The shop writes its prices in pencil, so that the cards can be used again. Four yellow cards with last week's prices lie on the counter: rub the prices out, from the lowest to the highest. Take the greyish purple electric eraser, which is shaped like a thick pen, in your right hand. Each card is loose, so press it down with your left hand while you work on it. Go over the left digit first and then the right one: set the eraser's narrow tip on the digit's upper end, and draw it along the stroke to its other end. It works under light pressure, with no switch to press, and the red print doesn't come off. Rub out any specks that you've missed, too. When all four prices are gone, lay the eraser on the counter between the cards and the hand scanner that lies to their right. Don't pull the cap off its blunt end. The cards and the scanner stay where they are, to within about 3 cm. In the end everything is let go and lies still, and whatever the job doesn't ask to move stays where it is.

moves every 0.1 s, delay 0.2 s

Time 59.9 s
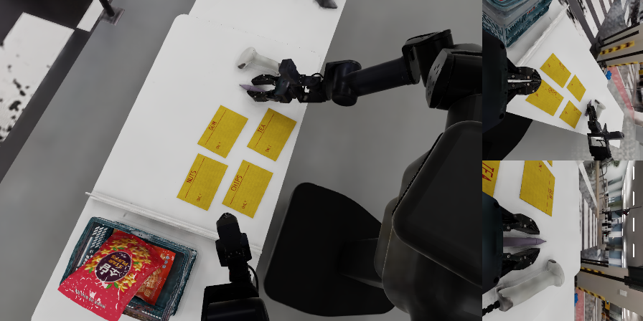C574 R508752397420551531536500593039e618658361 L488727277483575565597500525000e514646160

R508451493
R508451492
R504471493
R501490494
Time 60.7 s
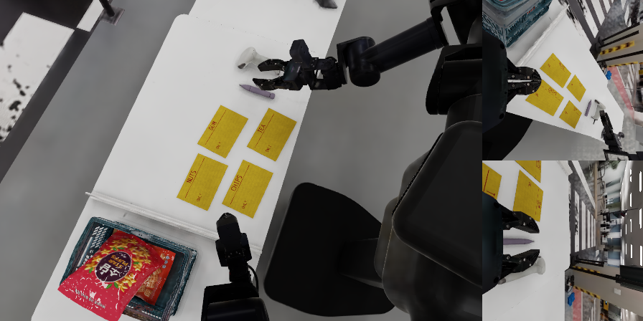C574 R512729395419550530535500594043e626638373 L488727277483575565597500525000e514646160

hold
hold
hold
hold
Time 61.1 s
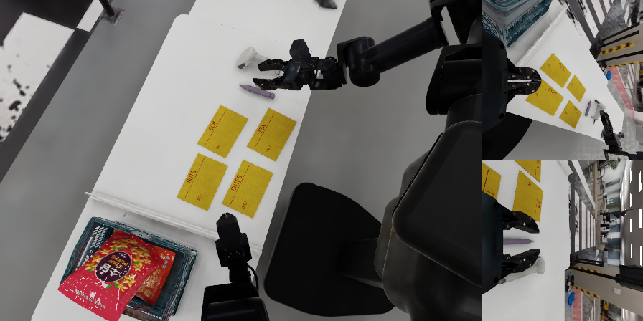C574 R512729395419550530535500594043e626638373 L488727277483575565597500525000e514646160

hold
hold
hold
hold
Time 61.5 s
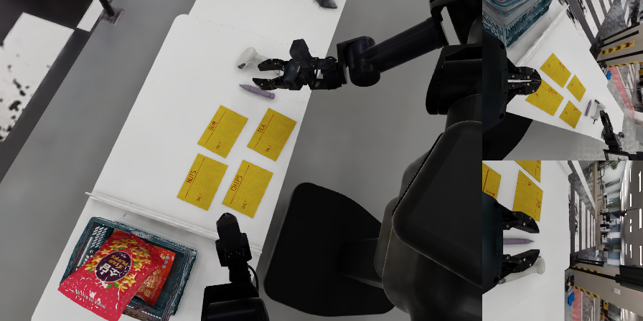C574 R512729395419550530535500594043e626638373 L488727277483575565597500525000e514646160

hold
hold
hold
hold
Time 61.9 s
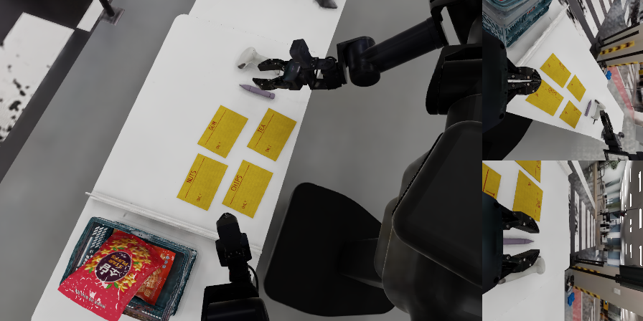C574 R512729395419550530535500594043e626638373 L488727277483575565597500525000e514646160

done
